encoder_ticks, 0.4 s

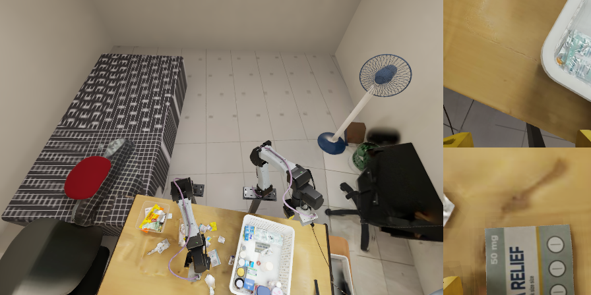R joints 20 114 73 -26 9 19, 431 -109 18, 43 -2 -90, -4 -100 0, 71. L joints 38 68 85 -84 8 16, 198 354 265, 40 14 -91, 33 -94 0, 54. Camera 482 18 1269, -54 -3 -84, -6 100 0
2270,3343,2883,1753,2152,2268,71,2475,2824,3020,1097,2134,2231,54

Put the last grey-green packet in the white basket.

2269,3343,2868,1754,2142,2258,72,2475,2824,3020,1097,2134,2231,55
